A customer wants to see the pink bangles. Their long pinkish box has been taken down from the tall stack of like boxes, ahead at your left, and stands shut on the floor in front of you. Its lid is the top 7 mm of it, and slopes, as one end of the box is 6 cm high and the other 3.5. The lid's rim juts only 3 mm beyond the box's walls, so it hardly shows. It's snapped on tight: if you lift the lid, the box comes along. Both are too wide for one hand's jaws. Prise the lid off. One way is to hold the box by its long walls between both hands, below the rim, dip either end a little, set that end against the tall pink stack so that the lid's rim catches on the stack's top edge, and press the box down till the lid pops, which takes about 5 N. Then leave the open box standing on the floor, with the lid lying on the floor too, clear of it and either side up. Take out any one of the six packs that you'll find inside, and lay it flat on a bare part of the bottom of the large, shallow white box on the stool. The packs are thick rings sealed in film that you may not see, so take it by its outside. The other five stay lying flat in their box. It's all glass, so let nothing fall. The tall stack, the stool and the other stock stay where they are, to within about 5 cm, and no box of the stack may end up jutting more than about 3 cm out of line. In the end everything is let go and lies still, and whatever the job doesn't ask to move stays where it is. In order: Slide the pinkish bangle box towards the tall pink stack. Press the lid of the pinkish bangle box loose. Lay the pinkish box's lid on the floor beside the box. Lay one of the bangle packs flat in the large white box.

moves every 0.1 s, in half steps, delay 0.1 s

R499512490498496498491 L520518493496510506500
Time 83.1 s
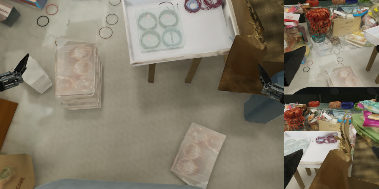C572 R581664326477528593597498525102e589673171 L420664334531530590595500468102e400674180

R497524478496494496491 L539538485495520510500
R500538466493492492481e517444455 L561562476489532515500e433436492
R497544460493490492486e521434449 L570574471487538519500e416426506
R497554456491488493478 L578582467485540521500
R497554454491488493485 L578584467485540521500
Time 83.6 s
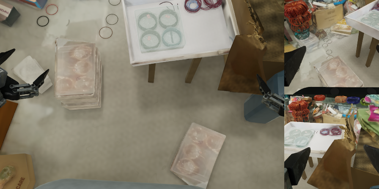C572 R579670319471532590595495532080e591665164 L433676329547540579584509446102e388663182

R499552454491488491477 L578580467485540521500
R499552456491488491485 L576580469487540521500
R499554456491488493478 L580578469489542521500e426448587
R497558454491488493485 L582580468487542519500e429448607
R499564452491486491478 L584584468487542519500
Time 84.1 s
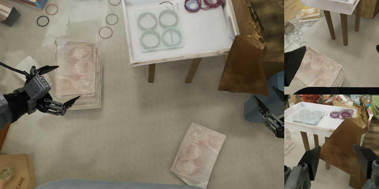C572 R578683308464540584590490543048e591656156 L454696321562558553556515418102e371653198

R497570450491484491485 L586586470489542519500
R495580450489484491481 L588588470491540517500
R493586450489484489488 L590590470491540515500
R493590452489484489484 L594588472491540513500
R493594452487482491490 L595586476493538511500
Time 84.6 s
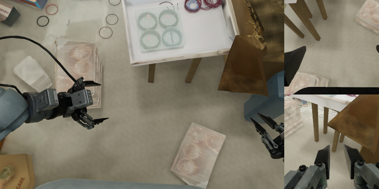C572 R577701297457549575581485556020e592649153 L476718312566572523520513403102e367655226

R491600453487482491489 L593586480494536506500
R493606452487482489494 L591590478494534504500
R491612453487480489495 L589592480494532502500
R491614455489480489500 L589592478494530500500
R491620458489480489495 L585594482496528498500
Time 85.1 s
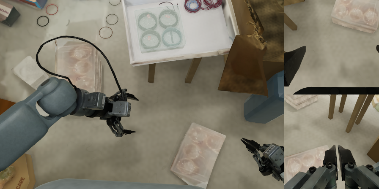C572 R575727285451561562568483571004e598648157 L500741306566575499488509401102e385675244

R493624458487480489500 L583596482498526496500
R493626462487480487500 L579596483498524496500
R493628462487480487500 L577596483496524494500
R490622465489480489500 L573590487496520494500
R492616466489482489500 L565588490498518496500
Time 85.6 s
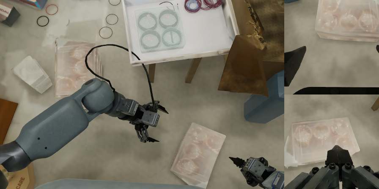C572 R573758275449573546552483584000e604654166 L522763301568571482466509406102e406687255

R494592474491486493500 L551572491498516496500
R495572480494488494500 L540558495498512498500
R499540492496494496500 L516534501
R500514498 L504512502
L496504504
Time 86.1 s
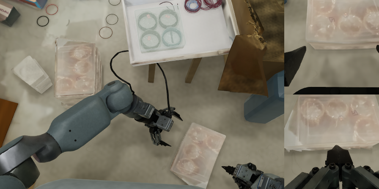C572 R572776270450578536542486589000e605661173 L533776298568568473456508411102e422691261

L498500504
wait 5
R500518504500500496500 L508520499
R503536508500500494500 L516538499
R503548512498500494500 L524554494500498502500
R505556512495502492500 L522560497500498504500
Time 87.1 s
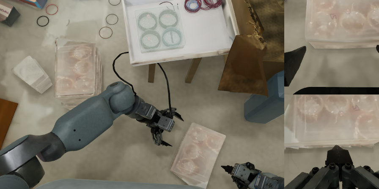C572 R573781271452580536541485590000e604664175 L535781299568569474456509411102e425691262

R501552514497502492500 L524556492
R493546515498502494500 L524552494500498504500
R487534515 L522538493
R481522515 L521526489e523496512
R481510511 L519512491e513494515
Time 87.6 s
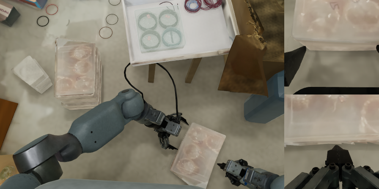C572 R572792274456583534541485590000e601671180 L542792297567570475457509410102e435693263

R483504509 L513506491
R485500509500496500500 L506502494498496498500
R481498513502490500500 L502500494498492494500
R475496520502482502500 L491498489495484486500
R470494524502476504500 L483496483493478480500
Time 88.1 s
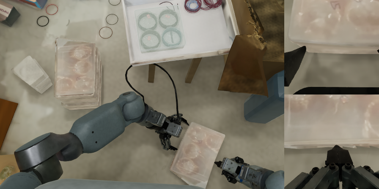C572 R570793276456584531537485592000e601673183 L542794297569569478461509408102e435692263

R468494528502472504500 L479496479491474479500
R468494528502470502500 L479494479491474479500e455510455
R466494528502472502500 L481494479493474478500e459506455
R466494526502474504500 L483494479497478478500
R469496520502478504500 L491492479501482482500
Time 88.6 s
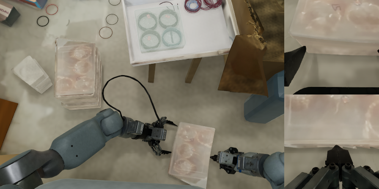C572 R565793281450584520515486598000e604676193 L533794296583556492484509402102e424695252

R471496516502482504500 L495492484503484486500
R474496508500490504500 L503486488511492489500
R478496503 L509484489518500493500
R482496499 L513482489518502495500
R482496499 L513482489518500495500
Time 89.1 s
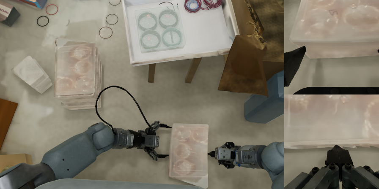C572 R564793284448584515505485599000e604678199 L530793295587549504493520402102e419695245

R482496499 L513482489516500495500
R484496499 L513484489512500495500
R484496499 L515484489510502495500
R484496499 L515484489510502495500
R490496501 L509484489510500495500
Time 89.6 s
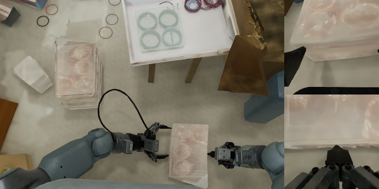C572 R563793284448584515505486599000e604678199 L530791294587548510493532405102e416695242

R496498498 L505484492508500495500
R504498498 L501486492e486494503
R514500499 L498488496e486494507
R522500499 L492490499
R532502500 L484494503
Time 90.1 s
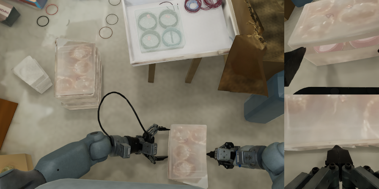C572 R562792283446583515505485599000e604678199 L529790293588546512493536407102e413694241

R530496500499502492500 L483496489493496511500
R524490500497504488500 L488494477488494523500
R514486499497502486500 L501480462488496523500
R514484499497502486500 L506476464488496523500
R514484499499502488500 L502480464486494523500
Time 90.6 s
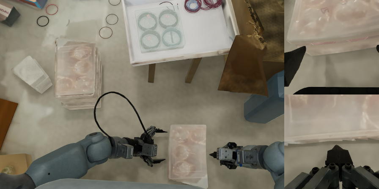C572 R565790283451586514506487599000e606676198 L524790289579561511492528404102e406692239

R516484499499502488500 L503478462488494523500
R514490499499502490500 L504484474493498513500
R512496503 L509488485
R512500501 L500500494
R514502501 L500502494
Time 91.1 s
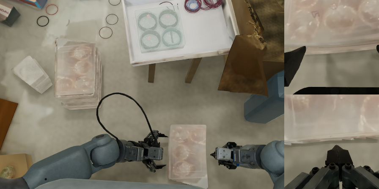C572 R565788282456589514506487599000e607674196 L525787285570571509492520402102e403691237

R514502501 L500502494
R514502501 L500502496
R510502501
R506502502
R504500500
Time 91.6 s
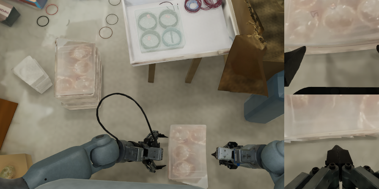C572 R567788283457589514506487599000e607674196 L524787284570571509492520402102e403691237

hold
hold
hold
hold
R496500502500498498500 L500502496495496510500
R492500503500498494500 L500504494491492523500
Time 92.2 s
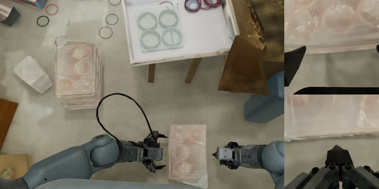C572 R567788283458590514506487599000e607674196 L524788284568573508492519402102e404691237

R484500501502496494500 L510496495493492522500
R480498499502496494500 L510494499493492522500
R478498499 L510496503495494522500
R474498498500498498500 L520494505499496518500
R474500498 L524492506501498508500
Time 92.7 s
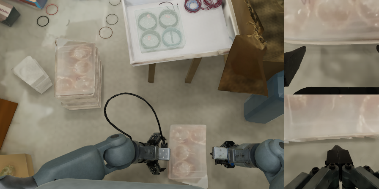C572 R565788283463592514504486599000e607675196 L524790282550586507496510401102e409693238

R472498498 L524490504
R482498499 L511494507
R484498499 L509494507e510504495
R484484499 L509480507e505504492
R484472497 L510468505
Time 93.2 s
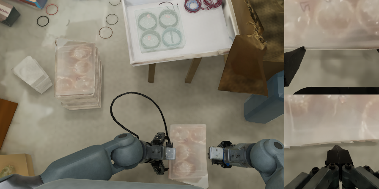C572 R563787283465592514503486599000e606675195 L526789282547588507496510401102e412694239

R484456497 L508450503
R482450497 L506442504
R460456499 L486446505
R442466500 L468456506
R434478498 L458470505e464486474
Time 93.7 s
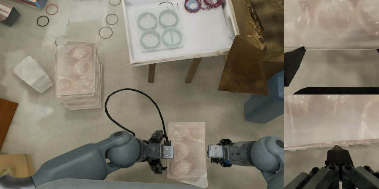C572 R559778284465592514504486599000e608673194 L522780283547588507496510401102e407692238

R438486496 L462478503e472490470
R450492497 L474484502
R458492499 L482486505
R472494498 L496486504
R482496497 L506488502
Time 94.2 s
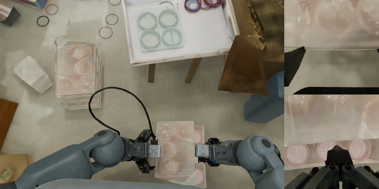C572 R549776284464592514503486599000e605675194 L512778283547588507497510401102e400689234

R488498495 L512490501
R488498495 L512490501
R488498495 L512490501
R488500495 L510490501
R488500495 L510490501
R488498495 L512490501
R490498497 L512490501
R490498497 L512490501
R490498497 L512490501
R490498495 L512490501
R490498495 L512490501
R466502496496500502500 L488494503500502498500
R442506496 L464498502498502498500
R410510500494498502500 L434506504494502498500
R400512497492498503500 L422508503492502497500
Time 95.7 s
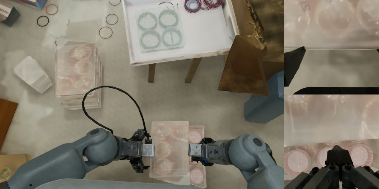C572 R543777284465593512504488599000e602679196 L506778283547588505496508400102e395686233

R388512502492500505500 L412512508492500499500e457470483
R390512497490500505500 L412514504492500499500e461470483
R392516499490500505500 L414518504494500498500
R394520499492500505500 L416522504494502498500
R418540496494498502500 L440538502494500498500
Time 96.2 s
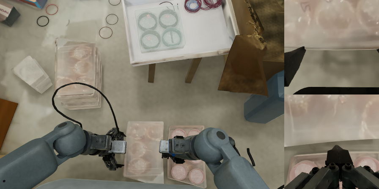C572 R520781285465593506505495600000e590689204 L483783284548588499495502400102e385679231

R440554496494498502500 L462554501
R468560496 L490558501
R482558495e466514504 L504556500
R490546495e476510500 L512540501
R490532497 L512528503
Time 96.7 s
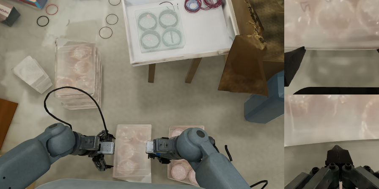C572 R511794284465594503504498600000e580695208 L474796284548588497495499400102e386679231

R490514499 L514512505
R490504499 L512500505
R498496500 L500492506
R506492500 L488490507
R510468499500500502514 L484478507
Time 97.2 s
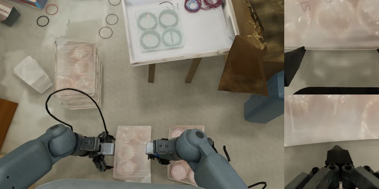C572 R511797284464593503504498600000e579695208 L474799284548587497495499400102e387680231

R512450497500500500513 L482472505
R514428503502500498531 L482462503
R516416503502500498523 L484454501
R542418503501496492532 L482446503
R566428500501492486521 L482444503
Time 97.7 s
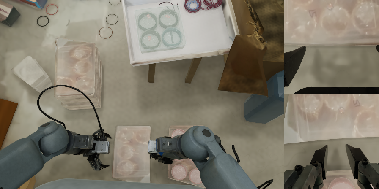C572 R513782283465593502503499600033e585692207 L471790284549587497495499400102e382675230

R592452502503486480521 L484450503e479478489
R604470503504484476512 L488456501e483482489
R606482499502484476514 L488460503
R598484495503484478509 L486462505
R582488498503486480509 L488470503
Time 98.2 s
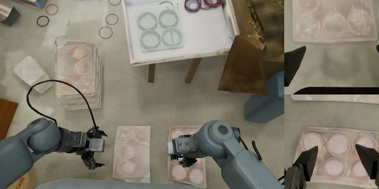C572 R535772282482598500490499600062e599685209 L468778284549587497495499400102e376669228

R566490498501490484505 L490478501
R534494502499494492500 L494490500
R516498503e515490509 L494498502
R506500504e510492505 L494500502
R510502501 L494500502
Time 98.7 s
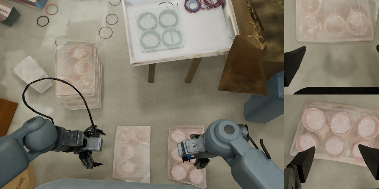C572 R545770281490599499483499599069e605680211 L467774284549587497494500400102e374667228

R508502501 L494500502
R508502501 L494502502
R506502502
R506500502
R504500502
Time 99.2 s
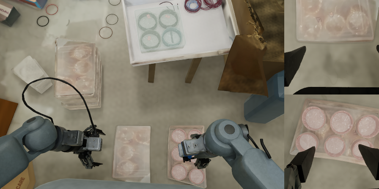C572 R546770281490600499484500599069e606680211 L466774284549587497495499400102e374667228

hold
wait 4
R508522501502494500500
R518542501502486500500
R526562494498478498500
R530572494498474496500e510496525
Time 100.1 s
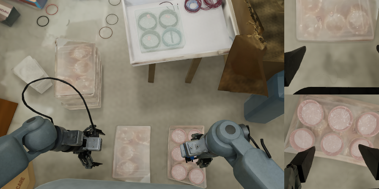C572 R548775282490600500477498597069e606680211 L466774284549587497495499400102e374667228

R524566498500482496500e506498524
R518558495498488498500
R508548495498494500500
R502540498
R498538496
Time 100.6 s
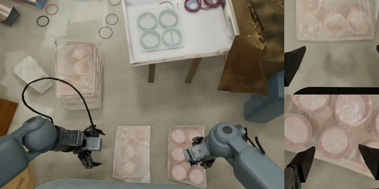C572 R552790282492600499466499594069e606680215 L466774284549587497495499400102e374667228

R498536496
R498522496500498500479
R498508498500498500479
R496502498500498500485
R496500498498498500492
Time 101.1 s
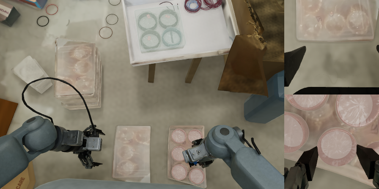C572 R553795282492600499466498594056e604682215 L466774284549587497495499400102e374667228

R496500498498500500492
R496500498500500500492
R498480496
R498458496
R500438500
